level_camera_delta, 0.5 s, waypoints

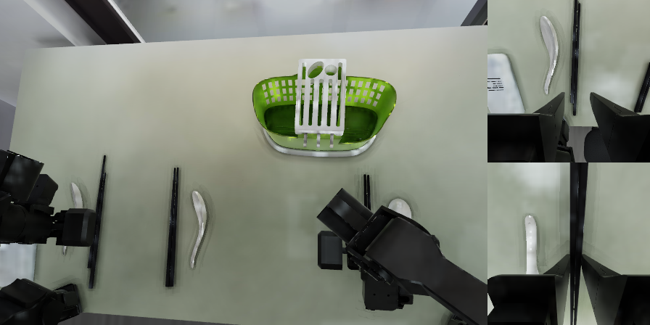R 109 740 1, 1 100 -1, -100 1 5, 11. L -447 669 41, 0 100 -1, 100 0 -3, 32. Camera 775, -16 96 23, 99 16 0

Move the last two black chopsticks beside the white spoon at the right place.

R501511500500499499494 L500500500500500500501
